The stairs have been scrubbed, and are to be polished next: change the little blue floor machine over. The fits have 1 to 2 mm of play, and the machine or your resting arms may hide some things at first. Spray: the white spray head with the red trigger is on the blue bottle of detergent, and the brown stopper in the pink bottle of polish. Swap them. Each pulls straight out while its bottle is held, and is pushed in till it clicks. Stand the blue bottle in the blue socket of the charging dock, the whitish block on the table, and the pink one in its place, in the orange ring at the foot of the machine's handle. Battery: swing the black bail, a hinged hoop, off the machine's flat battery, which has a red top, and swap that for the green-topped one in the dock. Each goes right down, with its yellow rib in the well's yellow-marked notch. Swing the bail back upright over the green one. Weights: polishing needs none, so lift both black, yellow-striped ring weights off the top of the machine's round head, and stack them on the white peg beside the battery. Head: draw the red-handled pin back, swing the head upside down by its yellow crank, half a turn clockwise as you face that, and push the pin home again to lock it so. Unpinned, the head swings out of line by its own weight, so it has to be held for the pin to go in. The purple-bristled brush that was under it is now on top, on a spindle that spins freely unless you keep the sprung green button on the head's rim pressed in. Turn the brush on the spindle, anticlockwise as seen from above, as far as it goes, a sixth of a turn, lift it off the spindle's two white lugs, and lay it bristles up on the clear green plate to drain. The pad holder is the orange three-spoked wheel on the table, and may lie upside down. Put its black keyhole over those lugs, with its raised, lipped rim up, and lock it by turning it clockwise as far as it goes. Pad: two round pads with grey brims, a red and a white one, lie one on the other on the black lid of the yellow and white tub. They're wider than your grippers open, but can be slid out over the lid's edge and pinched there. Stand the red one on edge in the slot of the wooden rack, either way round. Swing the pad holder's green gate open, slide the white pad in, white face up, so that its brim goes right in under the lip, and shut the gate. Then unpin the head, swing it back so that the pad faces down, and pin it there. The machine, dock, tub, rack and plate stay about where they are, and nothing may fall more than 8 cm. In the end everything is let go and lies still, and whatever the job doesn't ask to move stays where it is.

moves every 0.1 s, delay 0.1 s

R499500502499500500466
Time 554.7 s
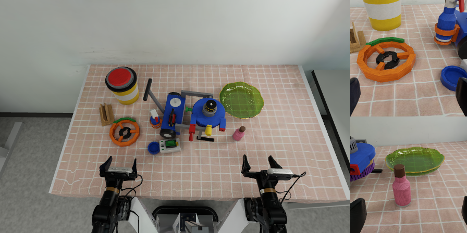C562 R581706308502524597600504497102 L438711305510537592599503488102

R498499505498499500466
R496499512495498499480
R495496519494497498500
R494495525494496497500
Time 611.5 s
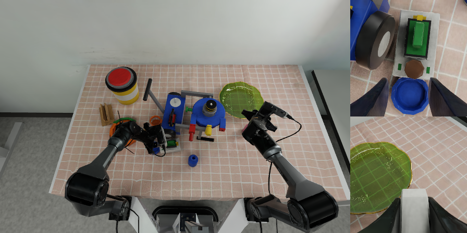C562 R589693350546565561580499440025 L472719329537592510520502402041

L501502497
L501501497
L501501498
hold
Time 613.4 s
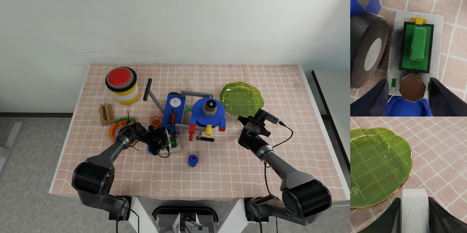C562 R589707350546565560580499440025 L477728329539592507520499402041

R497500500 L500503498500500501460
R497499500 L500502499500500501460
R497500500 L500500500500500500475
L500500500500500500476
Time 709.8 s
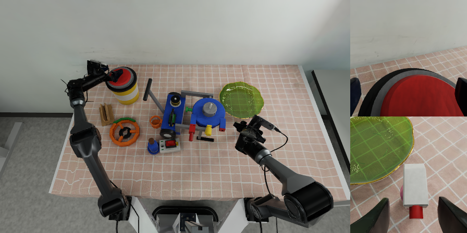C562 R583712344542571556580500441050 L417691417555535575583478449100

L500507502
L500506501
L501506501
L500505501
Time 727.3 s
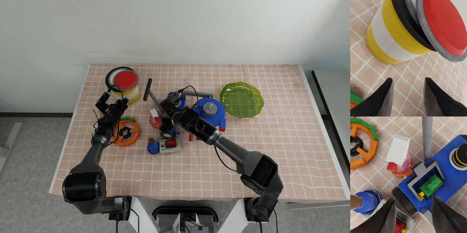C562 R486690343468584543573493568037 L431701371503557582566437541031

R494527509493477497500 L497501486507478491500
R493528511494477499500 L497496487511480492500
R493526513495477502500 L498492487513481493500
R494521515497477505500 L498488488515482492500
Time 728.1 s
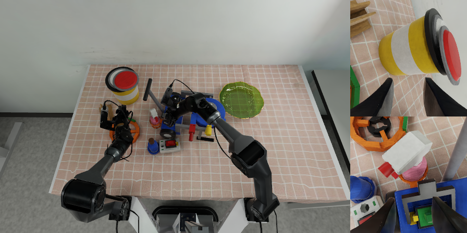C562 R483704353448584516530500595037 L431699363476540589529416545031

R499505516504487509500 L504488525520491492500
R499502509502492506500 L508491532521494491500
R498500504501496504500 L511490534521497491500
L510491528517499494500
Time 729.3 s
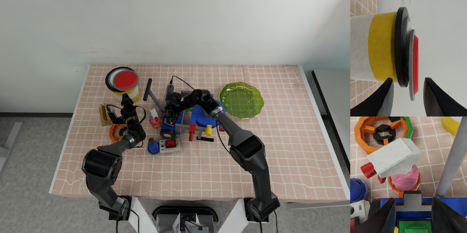C562 R482705358437577511515498599037 L436696379470508595502400509031

R500502500 L509496511507503498500
L509496511507503498500
L508496509505503499500
L506496507503502500500
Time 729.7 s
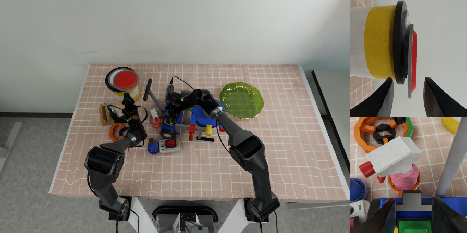C562 R482706359437577511515499599037 L437696381471504596499400504031

L505496506502502501500
L504497505
L504497505
L504497505
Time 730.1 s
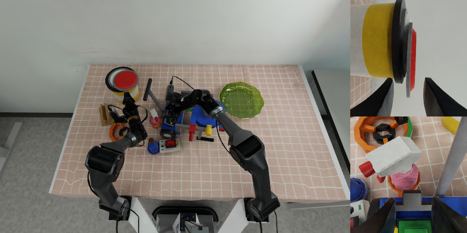C562 R482706359437577511515499599037 L438696382472504596499400503031

L503497504
L501498502
hold
hold
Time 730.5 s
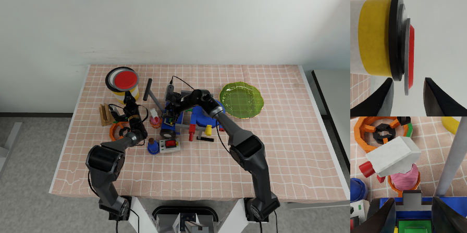C562 R482706359437577511515499599037 L439695383473502596500400502031

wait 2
R499501500 L499500502
R497503500 L499500505
R493508500 L497500510
R489511500 L495501514
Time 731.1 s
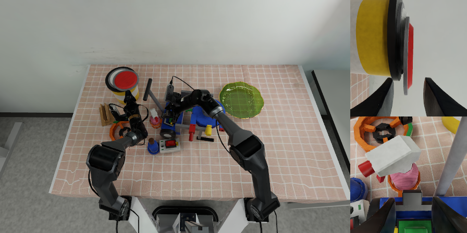C562 R482706359437577511516499599037 L439695384473502596500400502031

R485514501 L493502517
R481514501 L493504519
R483511501 L495504516
R487507501 L496504513498501500500
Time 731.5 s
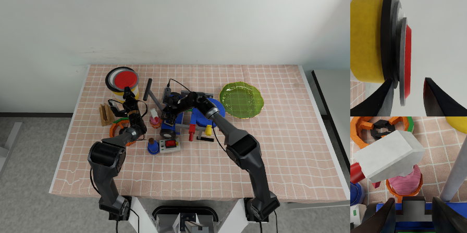C562 R478712359438578510515500599037 L437695389473501596500400500031

R492502501 L498504507
R495499502 L499504503
R496497502 L499503501
R497497502 L499503501
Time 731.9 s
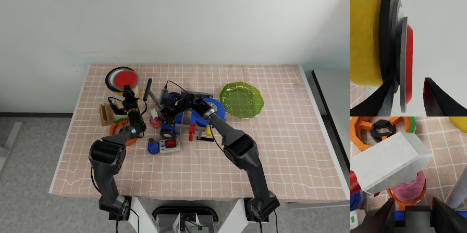C562 R476714358438578510515500599037 L437695392474501596500400501031

R498497501 L499503501
R498497501 L499502500
R498498501501500500484 L500502500499500500470
R499498500501500500484 L500501500500500500470
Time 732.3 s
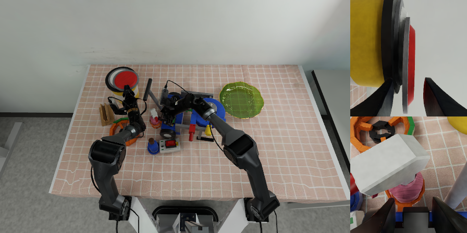C562 R476713359437577510515499599030 L437696392474502597500400502015

R500499500501500500492 L500500500500500501486
L500503499499500500493
L500502499499500500493
L500502499499500500493
R500500500500500500506 L500502499
L500502499
R501499500 L500500499
R503497500 L500499499
R507493500 L500494499
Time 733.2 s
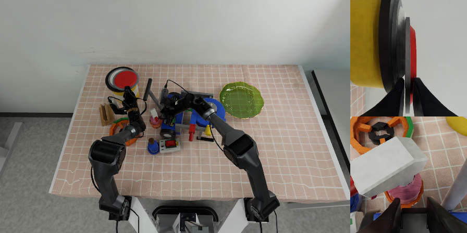C562 R476713359437577511516499599026 L437695392474501597500400501008

R511490500 L500489499
R514487497 L500484499
R519484497 L499479500
R523484496 L499479500
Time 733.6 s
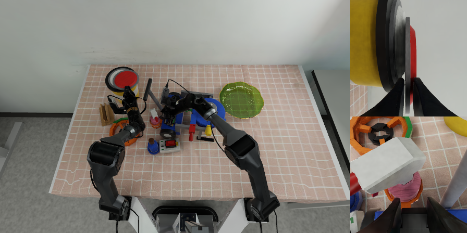C562 R477712359437577512517498599026 L437694392475504597501400504008

R525486496 L498478500503499500493
R526489496 L498480500504499500493
R527492496 L498483500504499500493
R524495497 L497484500504499500493
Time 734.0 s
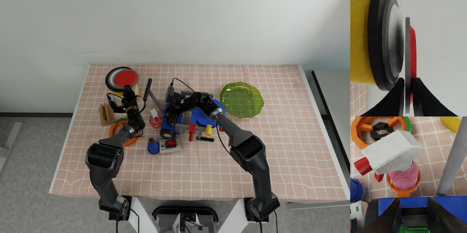C562 R483708358437577513518498598026 L437692392475505597501400506008

R520497497 L497485500504499500493
R514498498 L497485500504499500493
R511498498 L498485500504499500493
R509498498 L498487500504499500493
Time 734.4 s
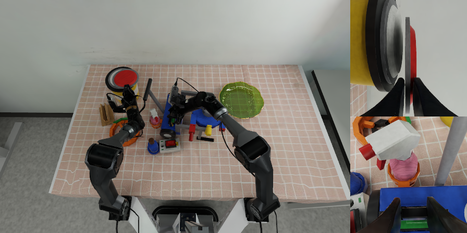C562 R486707358437576512517499598026 L437691392475505597500400505008

R509498498 L499491499503499500493
R508498498500498498514 L499495499
R508498498500498498514 L499497500
R505498500500499499508
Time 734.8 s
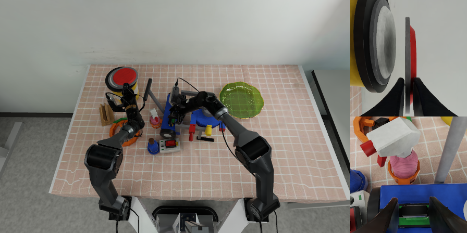C562 R488707357437577512516498599035 L437689392474503597500400503008

R502500500
hold
hold
hold
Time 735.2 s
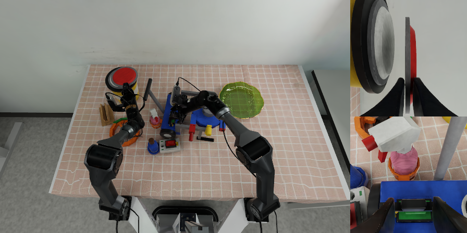C562 R489706357438577511516498599039 L436688392474502597500400502008

hold
R502498499
R504495499
R508490498
R510487498
R510488499
R509490499
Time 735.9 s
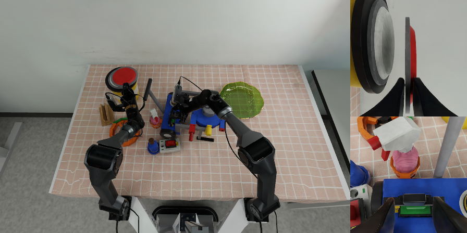C562 R491703357437577511515498599039 L436688392474502597500400502008

R507493499
R507494499
R507494499
R507494499
